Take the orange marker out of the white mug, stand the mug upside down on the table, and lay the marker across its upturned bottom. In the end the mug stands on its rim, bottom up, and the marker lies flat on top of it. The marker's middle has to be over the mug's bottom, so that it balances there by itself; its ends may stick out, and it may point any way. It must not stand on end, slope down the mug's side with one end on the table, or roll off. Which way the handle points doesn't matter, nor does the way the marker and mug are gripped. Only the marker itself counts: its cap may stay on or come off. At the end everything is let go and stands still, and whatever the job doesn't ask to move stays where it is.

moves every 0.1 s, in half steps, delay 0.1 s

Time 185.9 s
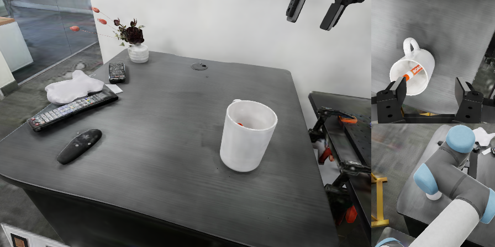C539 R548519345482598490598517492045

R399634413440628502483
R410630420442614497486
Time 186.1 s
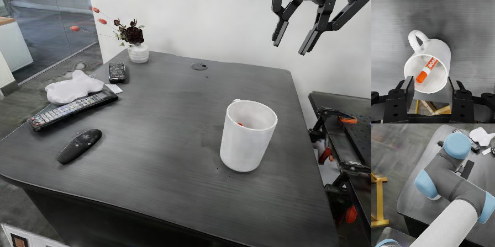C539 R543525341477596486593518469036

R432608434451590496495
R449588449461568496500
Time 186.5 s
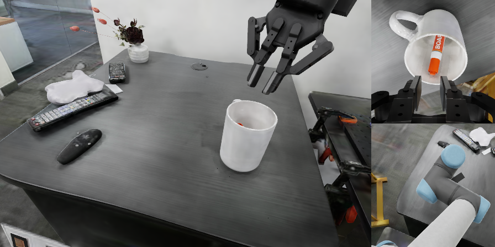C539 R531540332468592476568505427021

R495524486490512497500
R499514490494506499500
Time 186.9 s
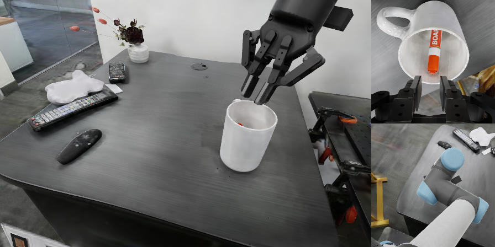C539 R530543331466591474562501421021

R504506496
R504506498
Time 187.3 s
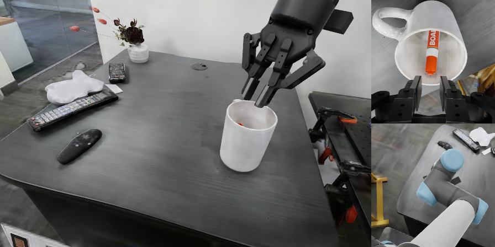C539 R530543330467590473561500421021

hold
hold
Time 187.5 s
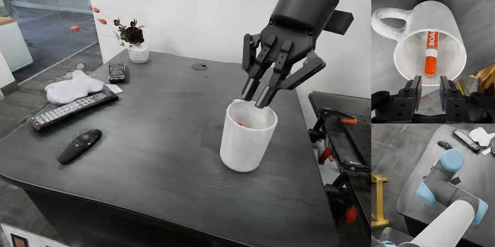C539 R530544330467590473561499421021

R498504500
R498510500
R494524499
R492536497
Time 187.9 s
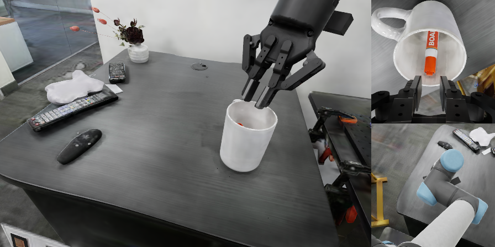C539 R530544330467590473562499421021

R491548495
R489558493
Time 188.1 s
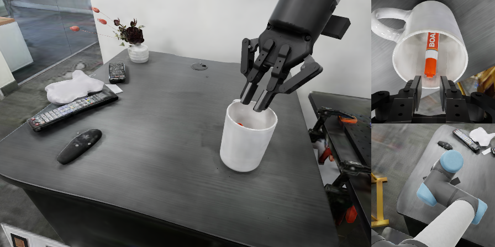C539 R529546330467590473562500421021

R491560493
R491558495
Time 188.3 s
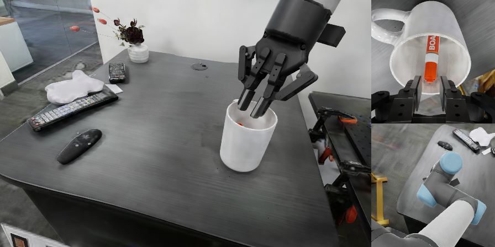C539 R529548329467590473562500421021

R493550495
R494542497
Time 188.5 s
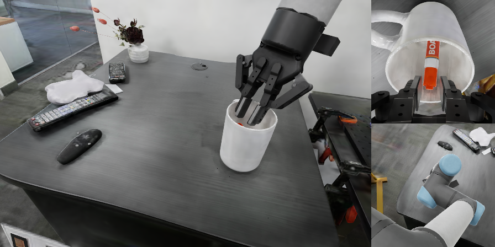C539 R528553329467590473562500421021

R496532498
R498524498
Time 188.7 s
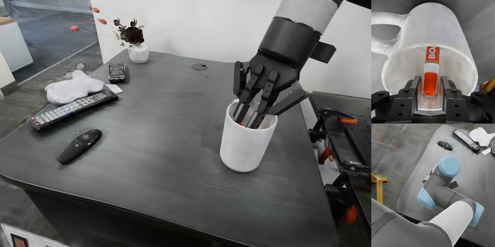C539 R528555328467590473562500421021

R498514500
R500508500
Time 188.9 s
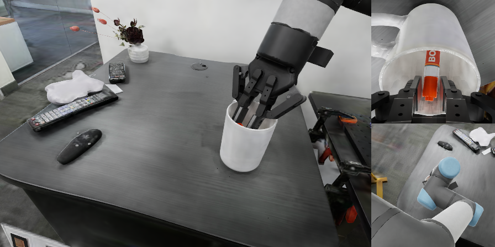C539 R528557328467590473562500421021

R500504500502500500479
R500500500502500500479
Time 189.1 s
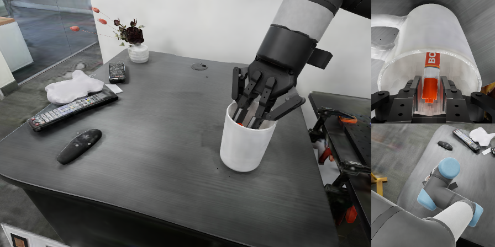C539 R528558328467590473562500421021

R500500500502500500479
hold
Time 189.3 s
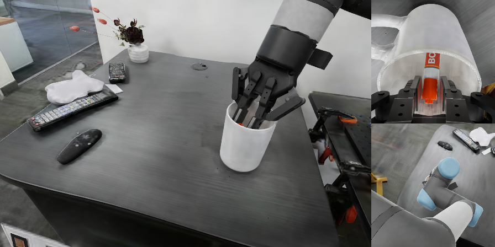C539 R528558328467591474562500421018

R500500502500500500484
R500500502500500500484
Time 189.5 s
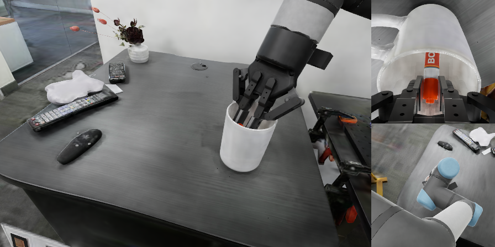C539 R528558328467591474562500421016

R500500502500500500484
R500492502
R500482502
R498454498
R494426497
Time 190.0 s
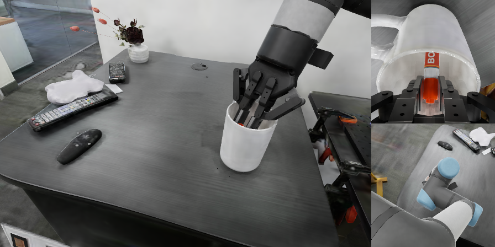C539 R528557328467591474562500421016

R485384493498498500490
R479352488
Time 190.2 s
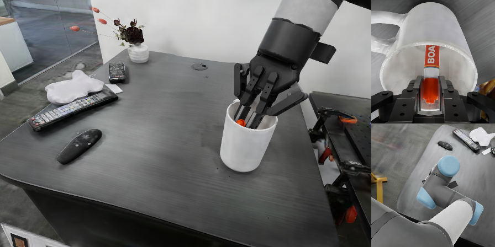C539 R528554328467591474562500421016

R474326482498498498490
R470310479496500496490
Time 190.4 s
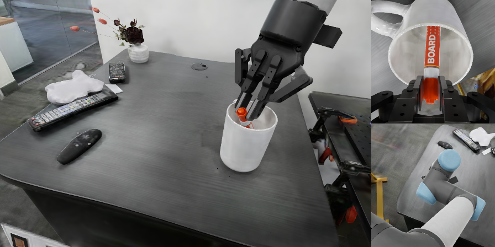C539 R527546328468591473562499422016

R474328484489520487490
R479350492482538478490
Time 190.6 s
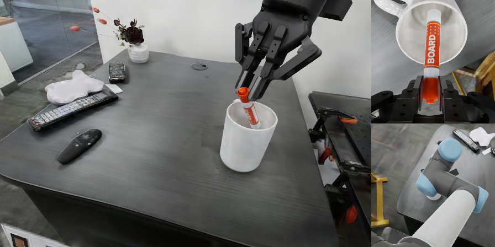C539 R525538327468591473562498422016

R489406511470576461490
R494454527461608447490
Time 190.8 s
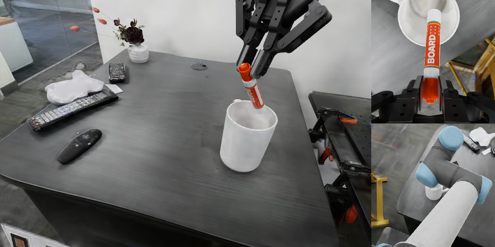C539 R524528326470591472559495419016

R488506539453636432490
R476546548451656422490
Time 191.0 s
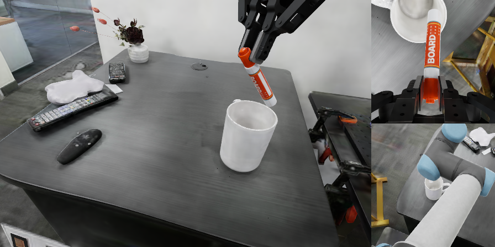C539 R523523327474592470538481409016

R449582551452662414490
R422606549455664408490
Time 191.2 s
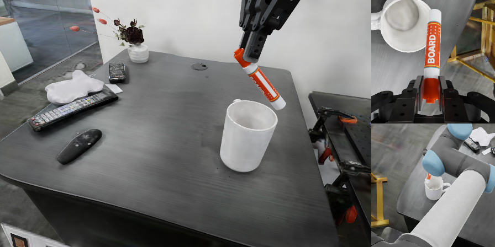C539 R523524329478592468514471405016

R398626546461662405490
R380638543465660401490
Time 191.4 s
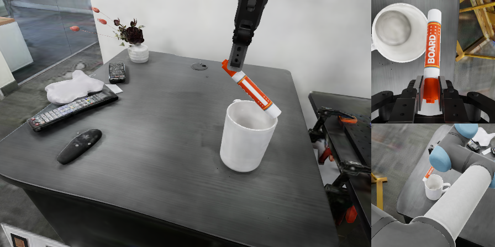C539 R518531333485592465467462414016

R377652538473648406490
R378662531478636410490
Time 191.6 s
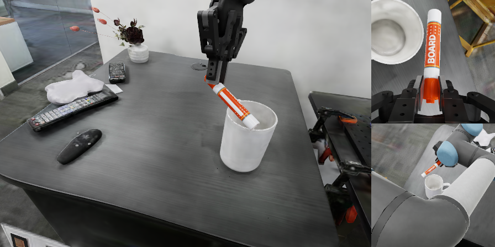C539 R512539335491592461434466433016

R394670522485610423490
R411674514488586439490
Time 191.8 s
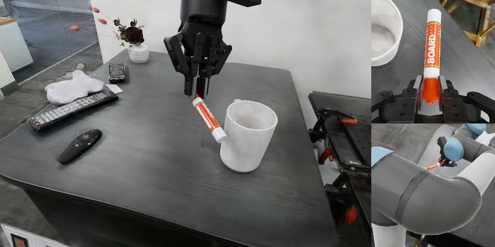C539 R504549337497591458412478457016

R434660506494558456490
R452644502495538470490
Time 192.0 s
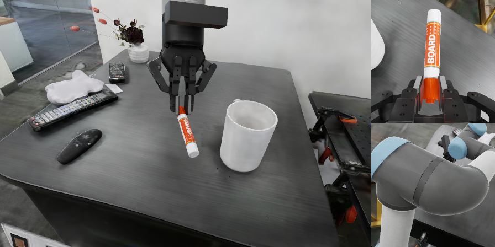C539 R500556338501590456405488473016

R470612499498522482490
R482584498499512490490
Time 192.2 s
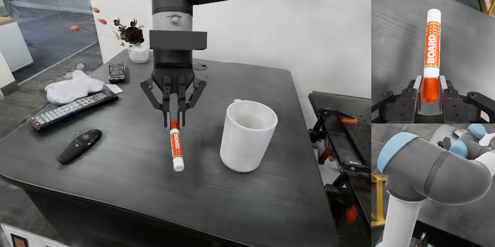C539 R496568339504589455401497485016

R488556497500506496490
R492536499
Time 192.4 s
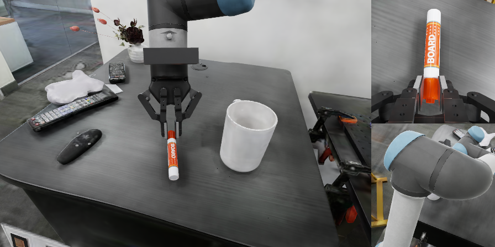C539 R495574339505589454401500488016

R494520499
R496510498
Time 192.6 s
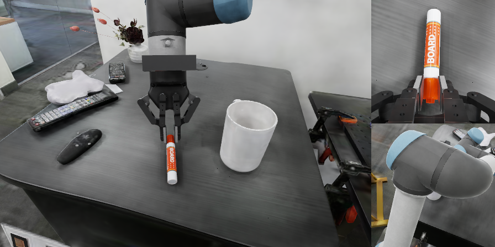C539 R494576339505589454401500489016

R498506498
R498504498
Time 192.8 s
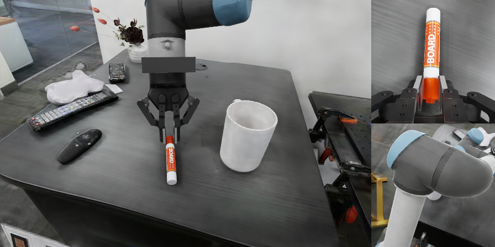C539 R494577339505589454401500489016

hold
hold
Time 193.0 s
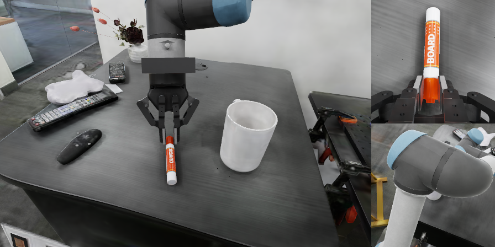C539 R494577339505589454401500489016

hold
hold
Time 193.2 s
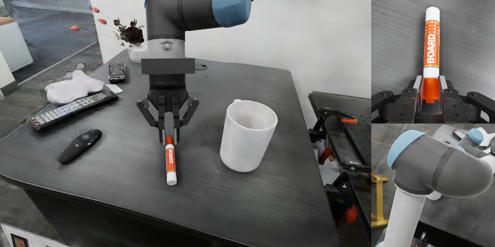C539 R494577338505589454401500489016

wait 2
R500498502500500500520
R500498502500500500520
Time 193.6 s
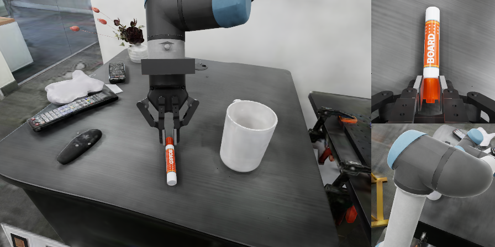C539 R494578338505589454401500489016

R500496502500500500520
R500496502500500500520
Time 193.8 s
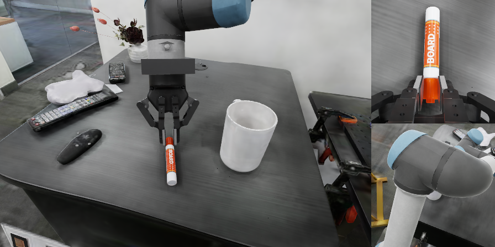C539 R494578338505589454401500489020

R500486502500500500514
R500478502
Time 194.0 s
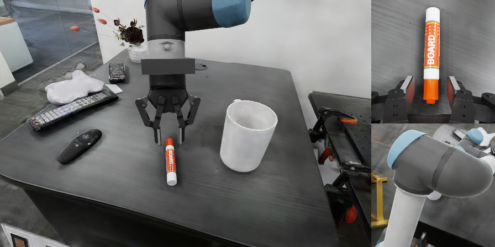C539 R494577338505589454401500489036

R507454505498500498505
R513432511496498498505
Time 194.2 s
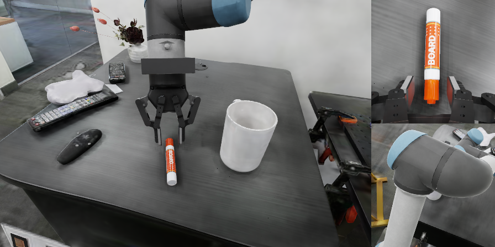C539 R494577338506589454401501489036

R534408525487496493505
R554390535479494490505
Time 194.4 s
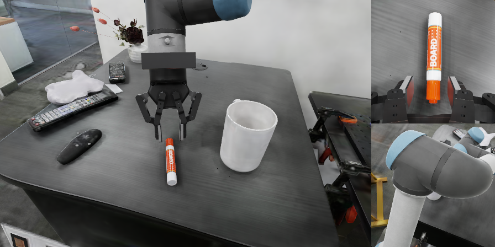C539 R495574339507588453401501489039

R581388553465492487500
R603390567455492486500
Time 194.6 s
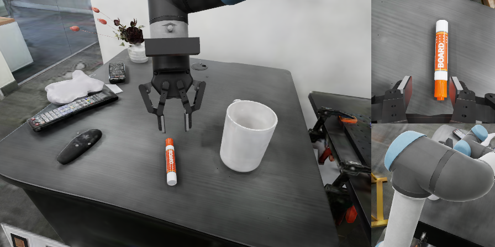C539 R498568340509586450401503487041

R622406579443494489500
R637420588435500492500
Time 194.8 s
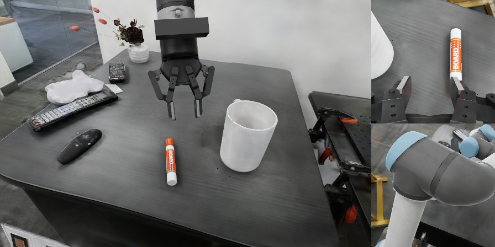C539 R504562344513581443401506485042

R635434586434506498500
R628446582436512502500
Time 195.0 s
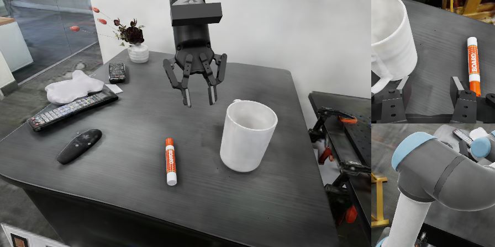C539 R512557349516572433402506483042

R605458567446514503500
R583468552458514504500
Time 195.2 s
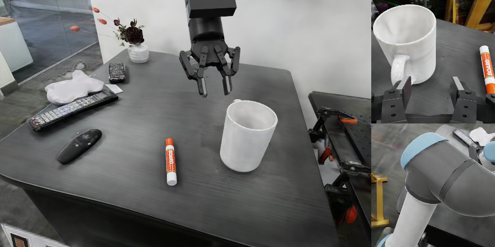C539 R520554354515562423401504485042

R553478533472510505500
R532486521482508504500
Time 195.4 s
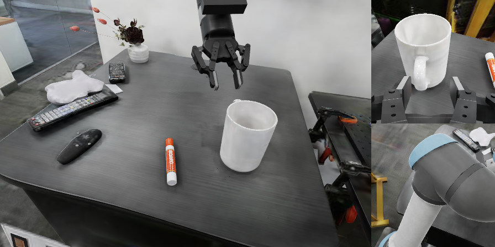C539 R524553357513556418401503486042

R517490510490504503500
R509494505
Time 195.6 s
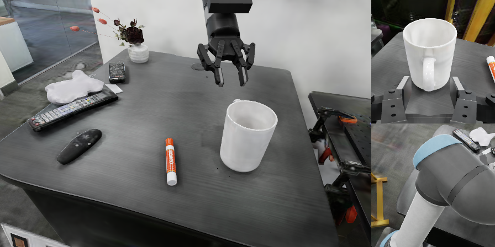C539 R527551359510551415401501489042

R504496502
R504498502
